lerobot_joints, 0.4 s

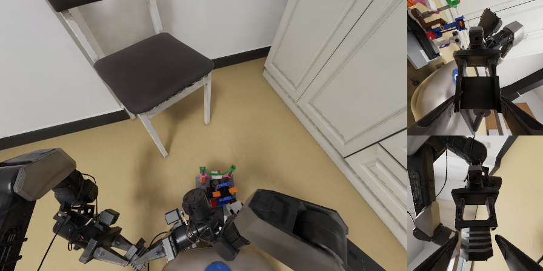R joints 52 155 -84 -48 54 32, 168 192 337, -38 92 -5, 19 2 -98, 57. L joints 10 148 -69 68 -59 98, 167 229 339, -39 -91 -11, -19 -3 98, 58. Camera 230 40 823, 51 0 -86, -1 -100 0
{"right_j1.pos": 52.1, "right_j2.pos": 155.2, "right_j3.pos": -83.5, "right_j4.pos": -47.8, "right_j5.pos": 54.3, "right_j6.pos": 31.7, "right_grip.pos": 60, "left_j1.pos": 9.8, "left_j2.pos": 147.9, "left_j3.pos": -68.5, "left_j4.pos": 67.7, "left_j5.pos": -58.9, "left_j6.pos": 98.2, "left_grip.pos": 61}

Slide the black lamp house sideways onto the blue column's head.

{"right_j1.pos": 53.0, "right_j2.pos": 156.3, "right_j3.pos": -84.9, "right_j4.pos": -48.4, "right_j5.pos": 53.8, "right_j6.pos": 32.4, "right_grip.pos": 57, "left_j1.pos": 9.8, "left_j2.pos": 147.9, "left_j3.pos": -68.5, "left_j4.pos": 67.7, "left_j5.pos": -58.9, "left_j6.pos": 98.2, "left_grip.pos": 45}
